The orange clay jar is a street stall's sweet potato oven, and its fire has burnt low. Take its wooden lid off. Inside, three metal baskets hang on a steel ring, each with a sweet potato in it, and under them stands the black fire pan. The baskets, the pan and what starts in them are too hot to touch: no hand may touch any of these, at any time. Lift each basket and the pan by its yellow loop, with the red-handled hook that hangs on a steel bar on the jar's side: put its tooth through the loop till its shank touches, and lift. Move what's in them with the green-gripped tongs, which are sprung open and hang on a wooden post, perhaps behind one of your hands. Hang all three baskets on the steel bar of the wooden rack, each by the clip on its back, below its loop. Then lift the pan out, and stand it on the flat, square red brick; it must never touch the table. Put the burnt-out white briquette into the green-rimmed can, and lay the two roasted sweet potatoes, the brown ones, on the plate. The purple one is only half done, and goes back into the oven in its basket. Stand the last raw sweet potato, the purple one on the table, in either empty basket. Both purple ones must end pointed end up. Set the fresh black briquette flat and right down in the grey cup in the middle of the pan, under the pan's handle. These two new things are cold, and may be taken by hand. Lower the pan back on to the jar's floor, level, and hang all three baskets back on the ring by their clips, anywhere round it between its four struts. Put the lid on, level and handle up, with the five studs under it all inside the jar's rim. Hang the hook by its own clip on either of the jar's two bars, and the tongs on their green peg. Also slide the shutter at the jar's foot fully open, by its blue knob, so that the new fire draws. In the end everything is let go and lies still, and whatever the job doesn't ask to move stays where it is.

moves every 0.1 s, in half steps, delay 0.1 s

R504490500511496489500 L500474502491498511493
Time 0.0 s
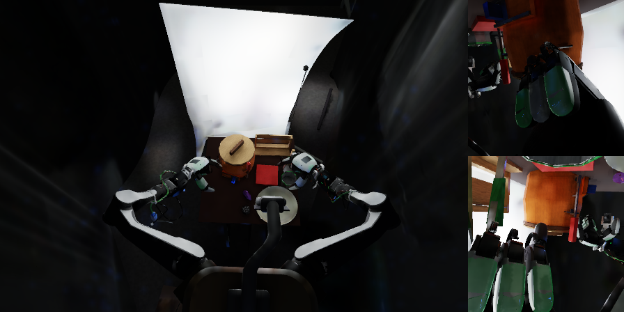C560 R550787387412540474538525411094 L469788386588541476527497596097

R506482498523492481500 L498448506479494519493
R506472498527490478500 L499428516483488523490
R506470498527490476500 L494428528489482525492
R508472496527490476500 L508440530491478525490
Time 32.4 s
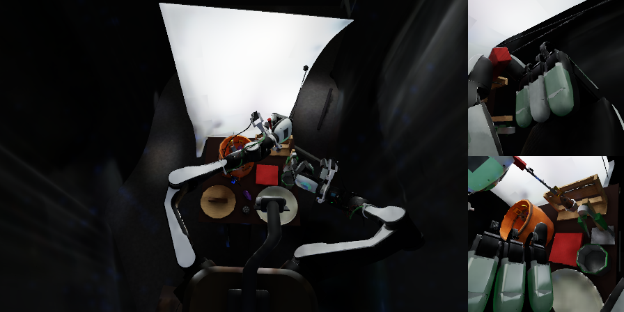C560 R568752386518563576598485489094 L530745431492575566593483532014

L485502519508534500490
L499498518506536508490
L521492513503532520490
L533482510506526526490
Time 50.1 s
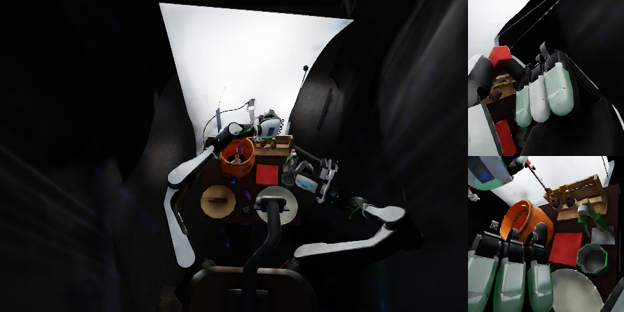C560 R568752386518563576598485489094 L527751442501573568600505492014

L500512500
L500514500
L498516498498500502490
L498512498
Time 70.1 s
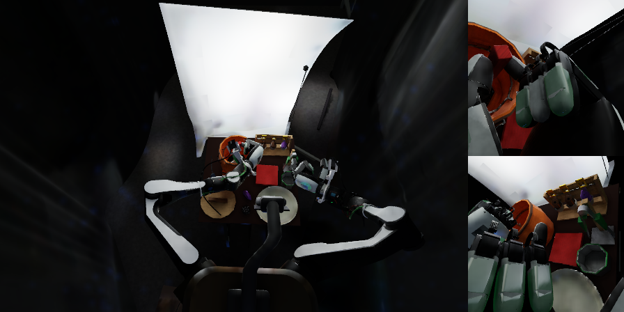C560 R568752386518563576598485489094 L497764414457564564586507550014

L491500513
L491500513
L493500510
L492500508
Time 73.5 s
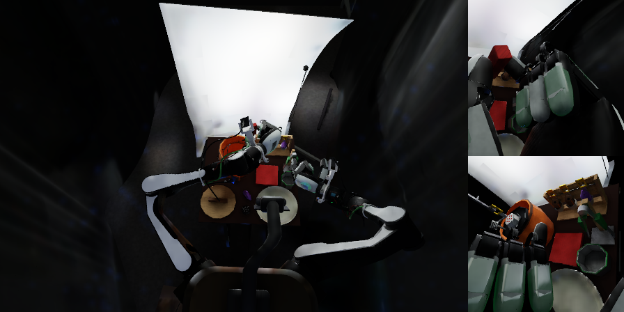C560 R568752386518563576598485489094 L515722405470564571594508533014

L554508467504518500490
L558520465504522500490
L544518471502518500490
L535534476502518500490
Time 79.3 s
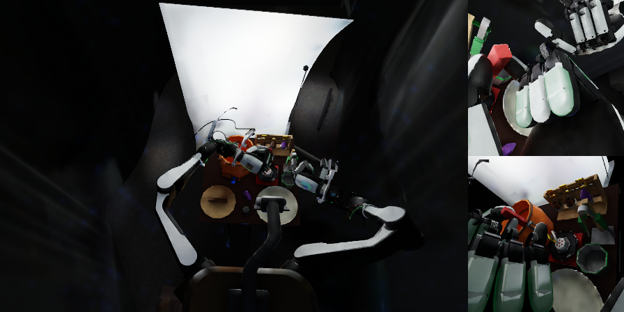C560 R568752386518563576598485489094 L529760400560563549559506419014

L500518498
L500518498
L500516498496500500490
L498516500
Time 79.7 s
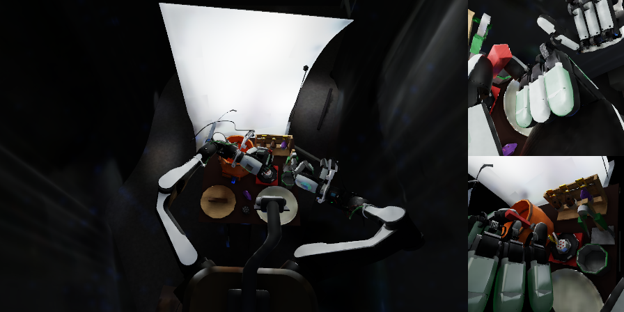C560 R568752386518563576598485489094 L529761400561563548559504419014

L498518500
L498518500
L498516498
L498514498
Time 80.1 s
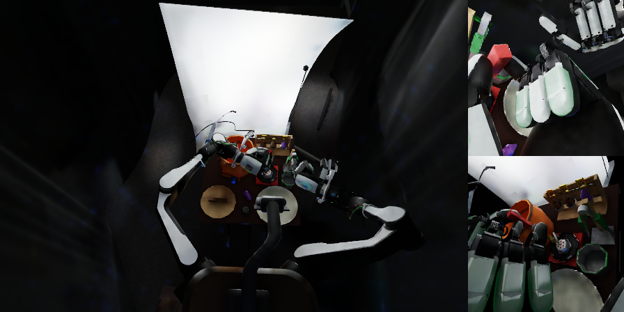C560 R568752386518563576598485489094 L529762400561563548559504419014

L498512498
L498510498
L498510498
L498510498
L500508498
L500506500
hold
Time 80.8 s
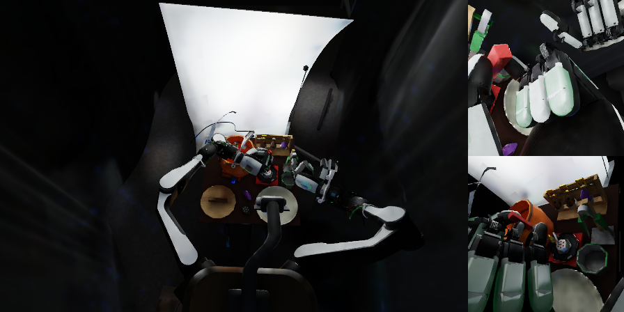C560 R568752386518563576598485489094 L529763400561563547558504419014

hold
hold
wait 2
L492498496
L486496493
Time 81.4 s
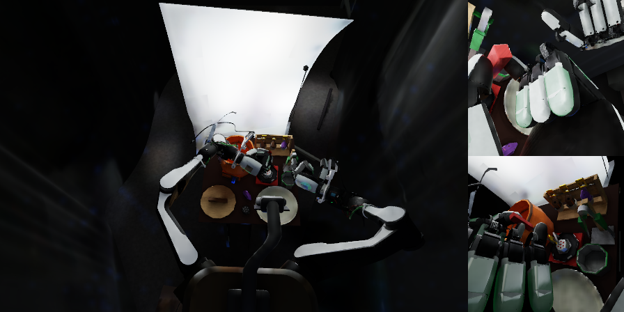C560 R568752386518563576598485489094 L529764400561564547558504419014

L481494489
L475494491
L475476489
L475458489
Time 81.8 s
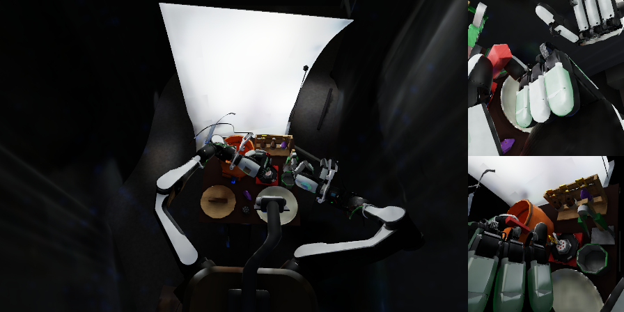C560 R568752386518563576598485489094 L526763397561565546558504418014

L476456493502496498490
L476466495502494498490
L478490501498482500490
L482504503496472500490
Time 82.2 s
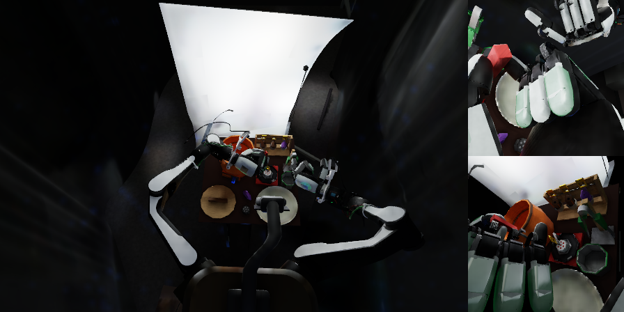C560 R568752386518563576598485489094 L524757396559564549561504421014

L484512501498464502490
L482516497498462504490
L480516495498460504490
L480516495500460502490
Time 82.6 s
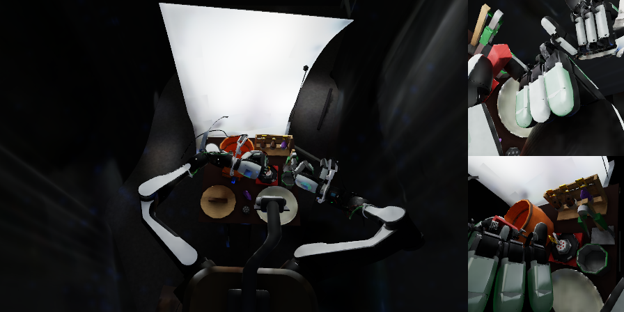C560 R568752386518563576598485489094 L522760396544567560579503439014

L482518495500460502490
L484520493500460504490
L485520491500460504490
L485518491502460504490
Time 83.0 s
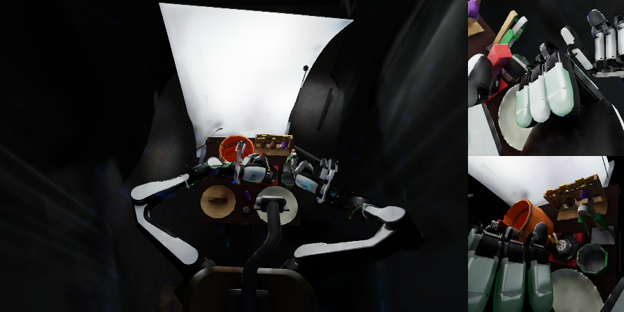C560 R568752386518563576598485489094 L519763396524567570593505463014

L489516489502462504490
L495516486502462504490
L497516486502462502490
L499514486502464500490
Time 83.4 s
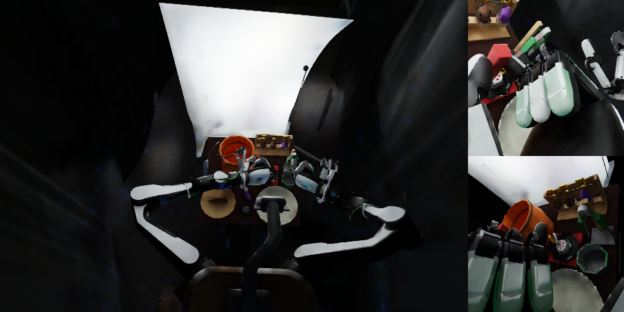C560 R568752386518563576598485489094 L516766396502567574599507491014

L499516484502464500490
L497516484502462500490
L495520484502462500490
L495522484502466500490
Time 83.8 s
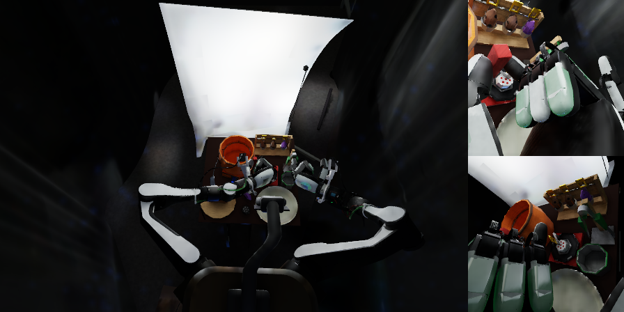C560 R568752386518563576598485489094 L513769395481566573598507519014

L501514486502480500490
L501510488502482500490
L496508492502480500490
L494510494502480500490
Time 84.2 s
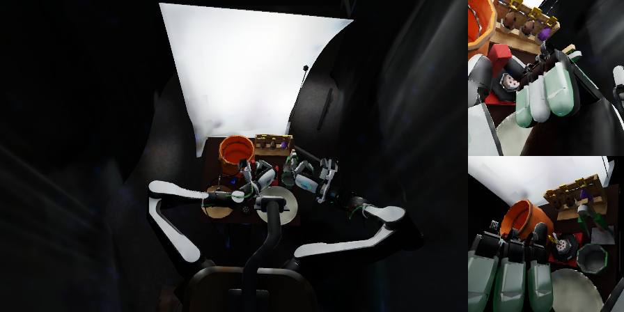C560 R568752386518563576598485489094 L511772394469565570594507535014

L498508494500486500490
L496506494502484500490
L494506494502482500490
L498504496502486500490
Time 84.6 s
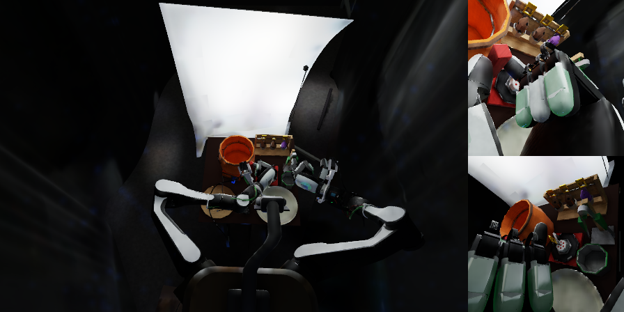C560 R568752386518563576598485489094 L509774393461565565589507546014

L502504494502490498490
L502502496502494500490
L500500498502494500490
hold
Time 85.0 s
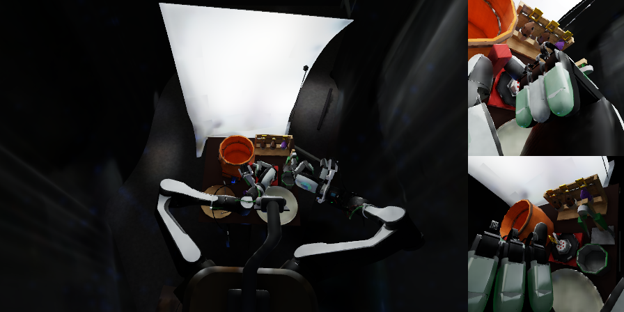C560 R568752386518563576598485489094 L509775392458565563586506551014

hold
hold
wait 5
L493502510
L487504521
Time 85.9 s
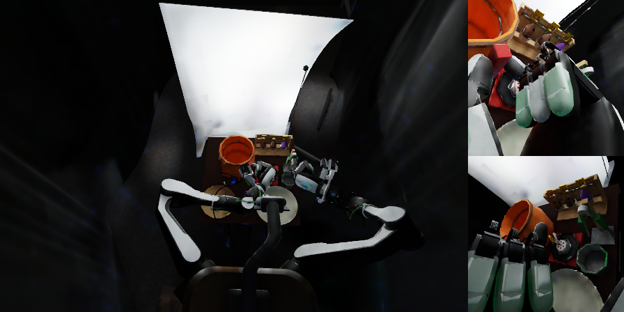C560 R568752386518563576598485489094 L509774392458565564586506551013

L483506525
L479506525502498502490
L485504517
L492508506
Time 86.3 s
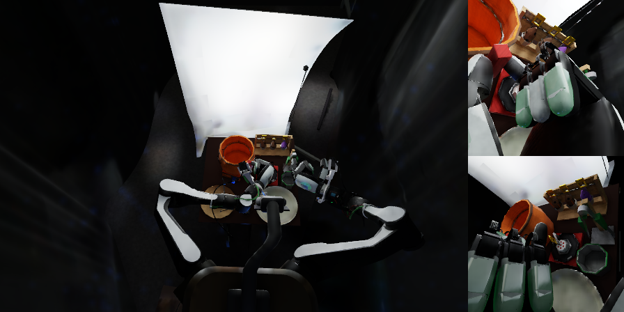C560 R568752386518563576598485489094 L507775396457564564586506551013

L500512502
L502512500500502500490
L500512500
L500512500
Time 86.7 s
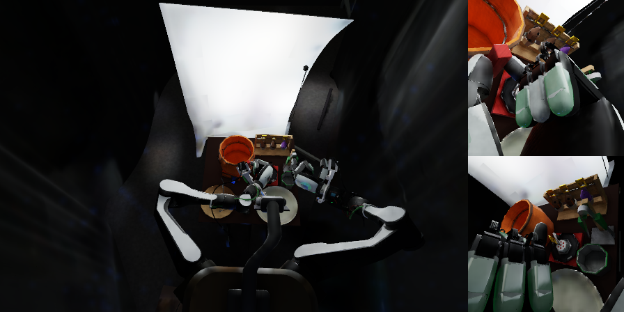C560 R568752386518563576598485489094 L507778396458564564586506551013

L500512500
L500510500
L502506500
hold
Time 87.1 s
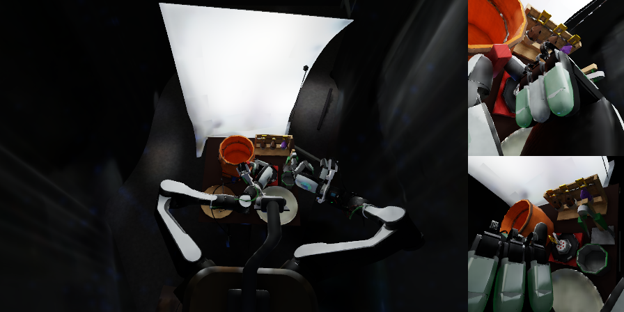C560 R568752386518563576598485489094 L507779396458564564586506551013

hold
hold
L500500500500500500535
L500500500500500500535
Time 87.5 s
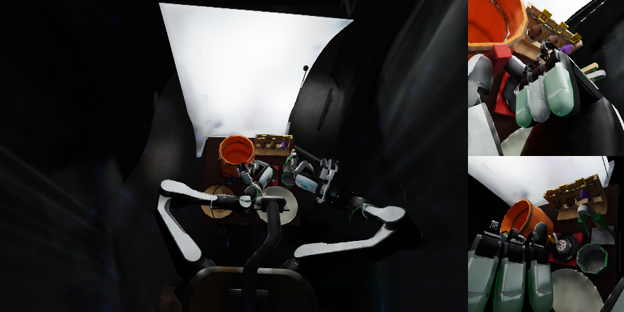C560 R568752386518563576598485489094 L507780396458564564586506551016

L500500500500500500526
L500502500498500500516
L500502500498500500511
L500500500500500500508
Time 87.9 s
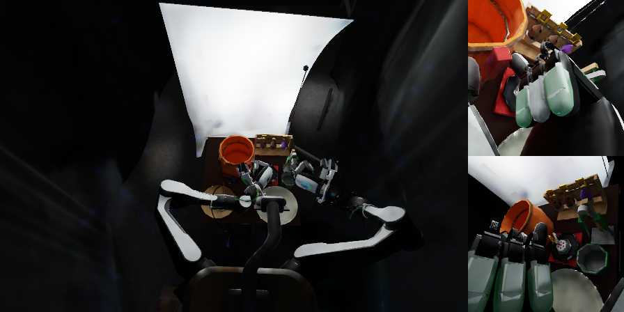C560 R568752386518563576598485489094 L507780396458564564586506551037

L500500500500500500506
L500500500500500500505
L500500500500500500505
L500500500500500500505
L500500500500500500505
L500500500500500500505
L500500500500500500505
hold
L507476488
L516452473
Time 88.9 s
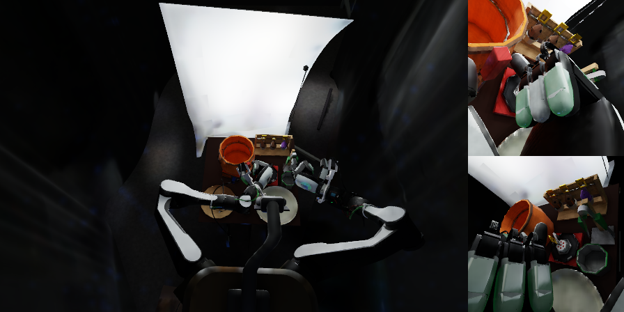C560 R568752386518563576598485489094 L507779396456564563585507552039

R492528506494498504495 L508440471502506498500
R485556515488494509495 L497444476502512498500
R483564515486494509500 L481458483500510500500
R479570515486494509492 L461460492502512500500
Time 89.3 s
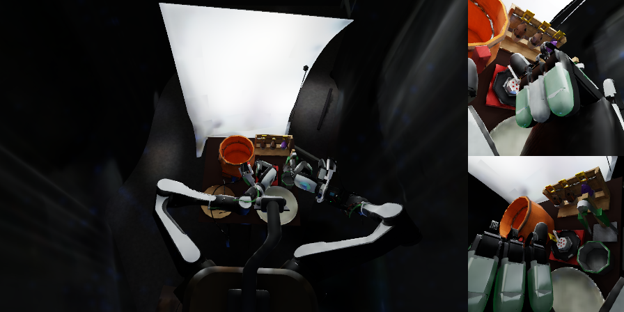C560 R566759388515567573599488491092 L509769391462564567589506545039

R477574515487492511493 L453460493504520498500
R477580517485492511495 L446454493504524498500
R475582515485492511493 L429452492504524500500
R475580515487492511494 L419450493504524502500
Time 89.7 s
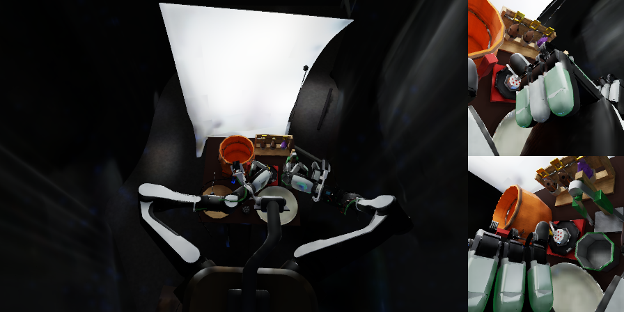C560 R563772392508574567600494496084 L503761388476563574596504528039

R477568511488494509500 L422456495504518502500
R481554509490496507500 L418458495502520504500
R484542507492496506500 L417454491502528506500
R490528505496498504500 L434466494500518506500
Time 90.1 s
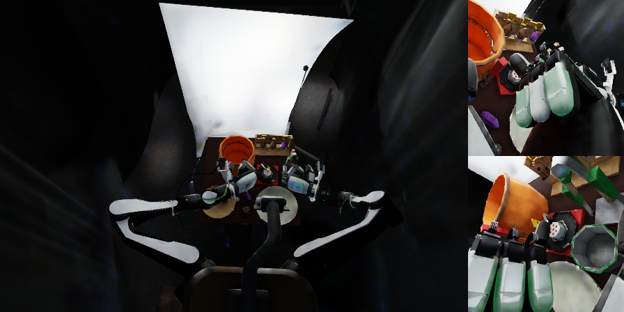C560 R561782394502578562600498499081 L494753384492563578600505507039

R492520502 L426466500500514506500
R494516500496498502500 L428464494498522506500
R496512502 L434466496502518506500
R498506502500500500495 L430468500500512504500
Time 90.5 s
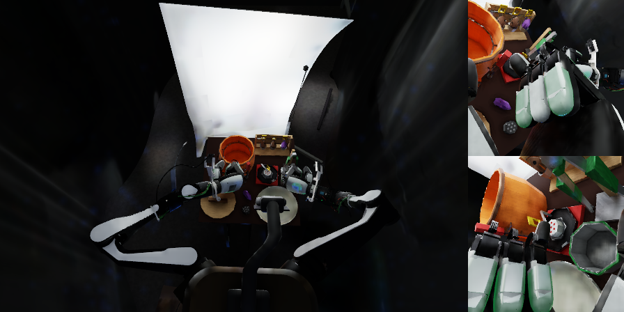C560 R560785394501579561600499500081 L483747382501563578599508492039

R498504500500500502495 L438472494500516504500
R498504500 L445470491502516504500
R498504500 L456480497500510502500
R500504500 L464482498500508500500
